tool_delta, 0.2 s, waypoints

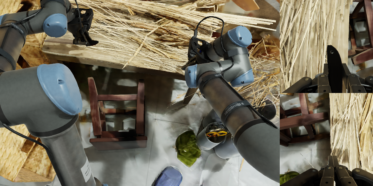R 198 948 500, -46 89 9, 18 0 98, 1. L -233 929 623, 27 96 -4, -13 0 -99, 24. Camera 1010, 0 93 37, 100 0 0

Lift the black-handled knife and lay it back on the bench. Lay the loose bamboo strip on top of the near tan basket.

R569502525500499500499 L513477492498504506476
